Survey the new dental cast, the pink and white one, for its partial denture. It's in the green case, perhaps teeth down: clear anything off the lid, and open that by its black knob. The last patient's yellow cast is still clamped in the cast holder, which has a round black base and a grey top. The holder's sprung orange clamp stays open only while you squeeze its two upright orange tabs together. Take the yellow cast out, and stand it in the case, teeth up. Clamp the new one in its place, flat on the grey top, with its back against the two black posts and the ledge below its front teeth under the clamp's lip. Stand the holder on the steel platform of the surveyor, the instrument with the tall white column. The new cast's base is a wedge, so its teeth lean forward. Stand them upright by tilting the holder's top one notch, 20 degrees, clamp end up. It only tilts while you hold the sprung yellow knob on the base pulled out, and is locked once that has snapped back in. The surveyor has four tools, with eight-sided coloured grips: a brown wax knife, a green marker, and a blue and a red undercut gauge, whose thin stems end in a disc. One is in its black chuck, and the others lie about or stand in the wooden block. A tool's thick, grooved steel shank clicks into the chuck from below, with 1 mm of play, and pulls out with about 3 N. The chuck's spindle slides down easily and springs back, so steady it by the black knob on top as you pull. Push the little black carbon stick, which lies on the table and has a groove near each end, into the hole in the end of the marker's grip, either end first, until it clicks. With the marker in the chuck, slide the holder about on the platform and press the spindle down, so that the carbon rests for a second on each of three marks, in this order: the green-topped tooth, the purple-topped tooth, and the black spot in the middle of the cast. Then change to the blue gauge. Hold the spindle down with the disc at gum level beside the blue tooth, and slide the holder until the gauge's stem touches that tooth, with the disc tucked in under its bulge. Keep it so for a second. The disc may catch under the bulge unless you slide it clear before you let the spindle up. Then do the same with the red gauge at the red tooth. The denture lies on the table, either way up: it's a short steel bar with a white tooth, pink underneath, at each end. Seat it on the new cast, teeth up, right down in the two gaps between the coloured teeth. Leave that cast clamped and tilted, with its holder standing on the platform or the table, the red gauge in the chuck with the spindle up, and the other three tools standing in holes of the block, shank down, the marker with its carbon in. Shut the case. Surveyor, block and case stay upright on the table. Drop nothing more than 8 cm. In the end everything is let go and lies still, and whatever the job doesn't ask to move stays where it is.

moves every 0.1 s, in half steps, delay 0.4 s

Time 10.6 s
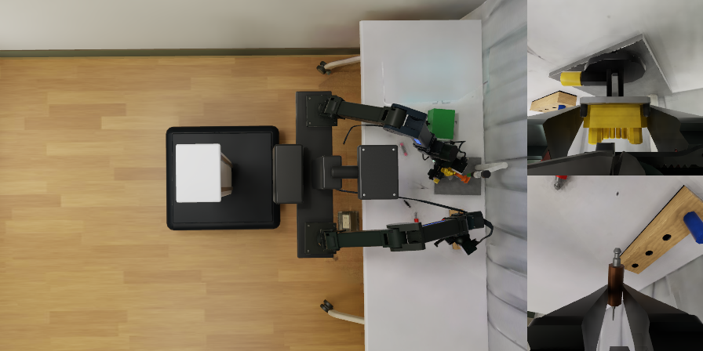C588 R691968200526589463582500558016 L696982266561568459554501584068

R503494500 L528468480494494487490
R501496502 L524468486494496487490
L525468493494496487490
L525468496494496487490
L525468496496496488490
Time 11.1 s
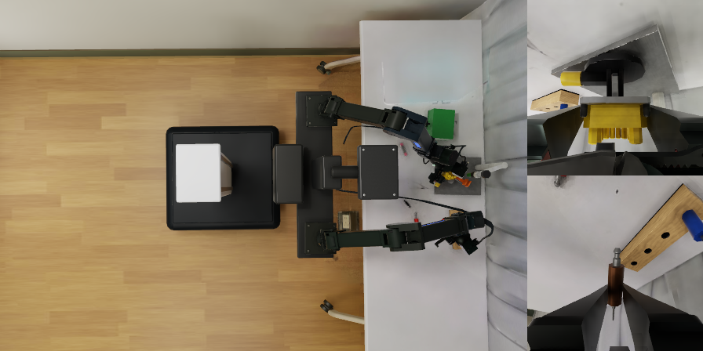C588 R691967200527589462581500558016 L696982262563567460554500584068

L525468496496496488490
L525468496496496488490
L522470495496496488490
L517474496497496490490
L513482497497498492490
L506488498
L504490499
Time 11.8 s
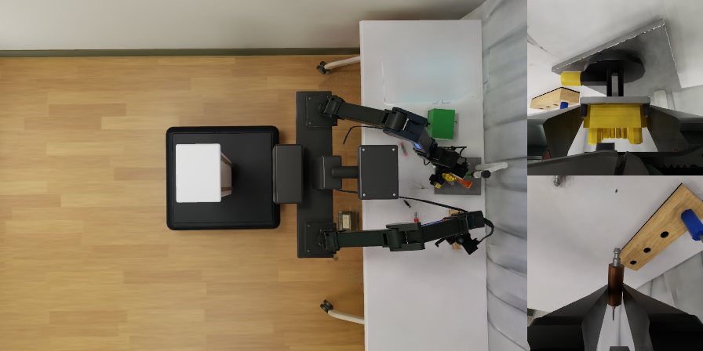C588 R691967200527589462581500559016 L697981261564565459553500585068

L502494499
L502496499
L502494499
L502496499
hold
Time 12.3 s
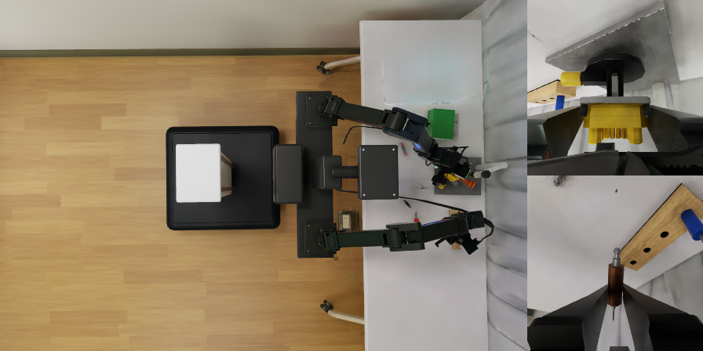C588 R691967200527589462581500559016 L699979261567563459552499585068

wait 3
L500506500
L502512499
L502518499
L500520500
L497526502
L497526502
L498522501
